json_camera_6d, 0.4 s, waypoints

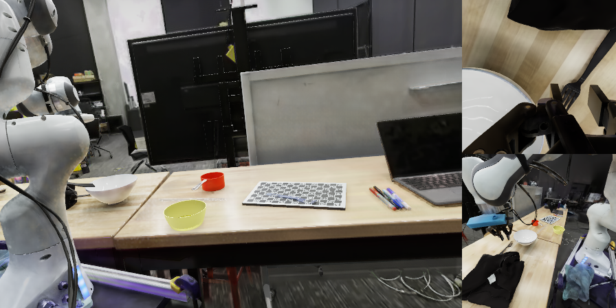R -549 61 1149, 24 97 10, -37 0 93, 32. Camera 375, -11 -97 -23
{"arm": {"position": [-0.549, 0.061, 1.149], "rotation": [-0.897, 0.258, -0.360, -0.372, 0.000, 0.928], "gripper": 0.032}}

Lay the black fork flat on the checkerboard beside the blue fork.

{"arm": {"position": [-0.567, 0.060, 1.151], "rotation": [-0.992, 0.124, -0.034, -0.061, -0.220, 0.974], "gripper": 0.032}}
